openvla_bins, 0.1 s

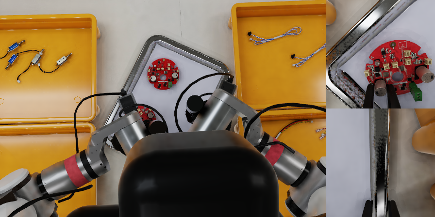R 125 26 1086, 6 4 100, 90 42 -7, 19. L -76 64 1069, -14 -16 98, 91 -41 7, 15. Camera 1105, 0 -16 -99

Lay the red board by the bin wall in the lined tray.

128 128 128 128 128 128 0 128 128 129 128 128 128 0
